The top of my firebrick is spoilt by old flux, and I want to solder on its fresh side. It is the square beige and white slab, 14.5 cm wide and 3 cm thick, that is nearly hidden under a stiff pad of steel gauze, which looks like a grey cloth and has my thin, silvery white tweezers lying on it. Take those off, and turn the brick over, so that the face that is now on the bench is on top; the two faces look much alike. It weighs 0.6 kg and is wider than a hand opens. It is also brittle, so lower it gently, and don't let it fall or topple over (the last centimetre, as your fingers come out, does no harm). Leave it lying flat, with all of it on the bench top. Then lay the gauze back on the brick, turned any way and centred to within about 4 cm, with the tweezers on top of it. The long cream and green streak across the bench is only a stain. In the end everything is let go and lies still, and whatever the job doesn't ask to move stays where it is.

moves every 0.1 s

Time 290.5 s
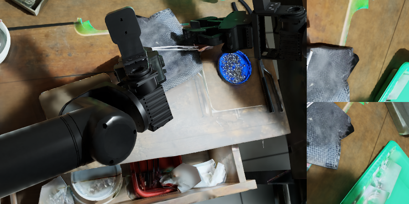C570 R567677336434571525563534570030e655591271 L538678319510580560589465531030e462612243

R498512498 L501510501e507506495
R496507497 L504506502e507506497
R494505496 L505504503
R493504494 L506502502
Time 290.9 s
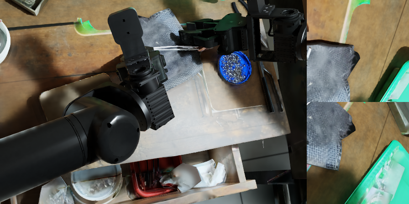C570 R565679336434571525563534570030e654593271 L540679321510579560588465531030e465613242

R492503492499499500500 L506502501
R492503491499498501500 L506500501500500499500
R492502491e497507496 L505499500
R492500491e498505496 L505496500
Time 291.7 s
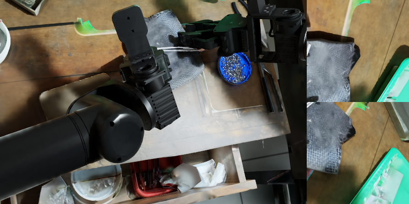C570 R564675334434571523562535570030e655592270 L540675320510580559589466532030e463613243

R488471491 L500468499
R483476484500500502500 L494472493502503498500
R478482478500501502500 L489478488502504498500
R471491468499502502500 L481488481501505499500e472493480
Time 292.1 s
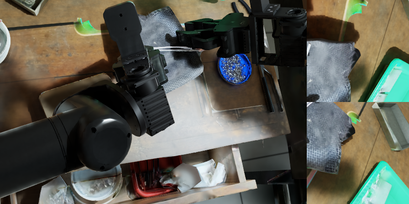C570 R559667329435571526564534569030e658591269 L535667315512579560589465528030e455609239

R468496463499503501500 L477493476501506499500e469492474
R465499459498503502500e494519487 L474497472501505499500
R464499459498503502500e492522486 L473497472501505499500
R465499459498504502500 L474497472500506499500
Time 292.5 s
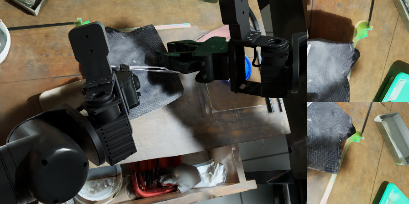C570 R548667316437571531569533564030e656597265 L524667304516579559591465522030e443604229

R465498459498504502500 L474497472500507499500
R465499459499504502500 L474497472500507499500
R464499459499504502500 L473498471500506499500
R466499461498503502500 L475498472500505499500
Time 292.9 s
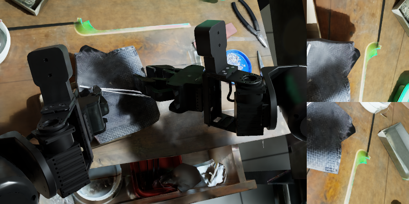C570 R537667303440571536574533558030e651605261 L511667293521579557592465515030e432593218

R468499463498502502500 L477499473500505499500
R472499468499501502500 L482499477500504499500
R475499471e484518486 L484499480
R482499480e489513489 L492498487
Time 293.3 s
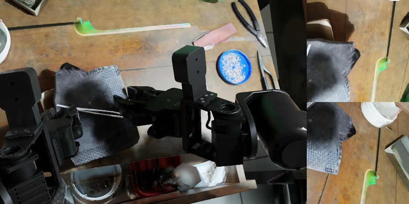C570 R529667294441571538576534556030e645611257 L503667285523579556593465511030e426585211

R487498486 L497497492
R492497493 L503496497
R494498494 L505497499
R495498495 L506497500
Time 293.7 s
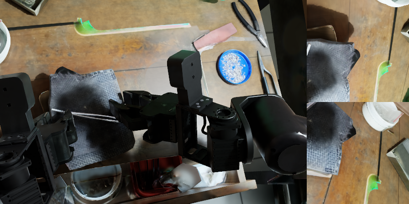C570 R527667291440571537576534556030e644613255 L501668283523580556593465512030e425583209

R495498495 L506497500
R495498495 L506497500
R495498495 L506497500
R495498495 L506497500
R495498495 L506497500
R496500495499500501500 L506498501
R496501496 L505500501
R496505496 L505503501
R496507496 L505506500
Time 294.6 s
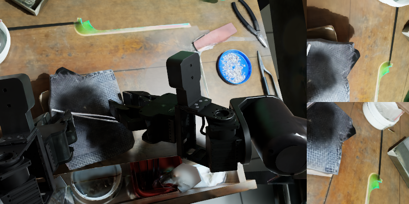C570 R527669292441571538576534555030e644613255 L501669283523579556593465511030e426584209

R496507496 L505506500
R496505496 L504504500
R498503497 L501502500
R500502498500500500500 L499501500501500500500
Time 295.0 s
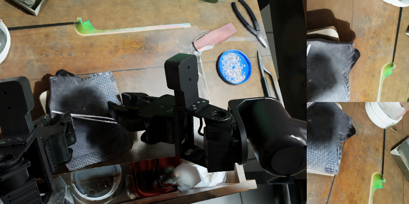C570 R527671291440571537576535555030e644613255 L501671283523579556593465511030e426585209

R503501500 L496500499
R506500502 L494499498
R511491503 L489490497
R513481504 L487481496
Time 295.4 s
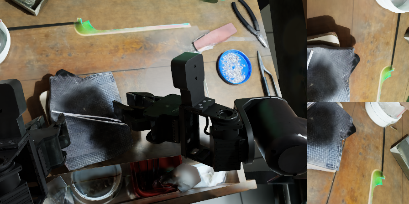C570 R529670292440571537576535555030e645612255 L499670282523579556593465511030e425583208

R518469505501500500514 L484468494500500501514
R521461505501500500509 L483460492500500500510
R525456504501500500528e526478499 L480454489501500500528
R528454502501500500522e528474497 L478453486501500500522
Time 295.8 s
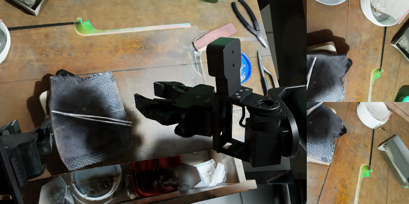C570 R539653293440571537576535555051e655603256 L490654276523580556593465512052e421565200

R523465501501500500524 L484463489500501500524
R516477501501500500513 L489475493501501501513
R508490500500500499507 L496487498501500500507
R503497501 L499495500
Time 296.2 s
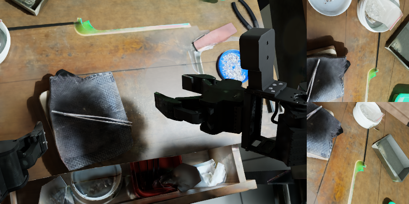C570 R544645293441571538576534555069e661597256 L486646273523580556593466511070e420554194

L501498502
L500498502
L500498502
L500498501
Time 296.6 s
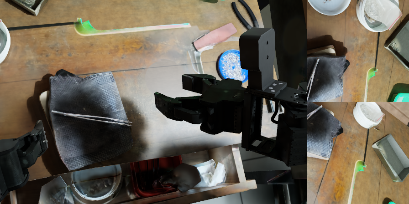C570 R544645293441571537576534555069e661597256 L486645274523580556593465512070e420554194

hold
hold
hold
hold
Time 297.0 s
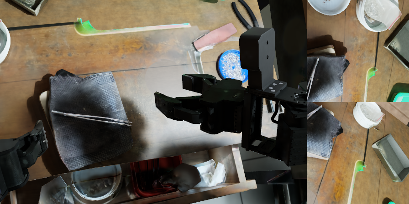C570 R544645293441571538576534555069e661597256 L486645274523579556593465511070e420553194

hold
hold
hold
hold
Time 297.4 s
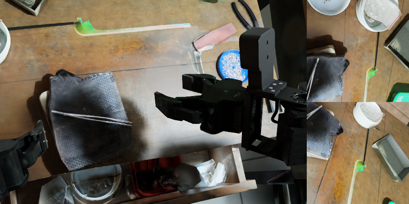C570 R544645293441571538576534555069e661597256 L486645274523579556593465511070e420553194

hold
hold
hold
hold
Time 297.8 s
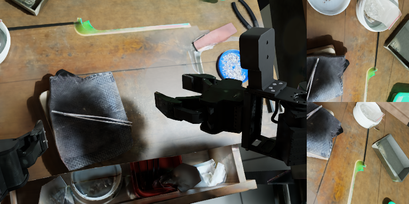C570 R544645293441571538576534555069e661597256 L486645274523579556593465511070e420553194

done
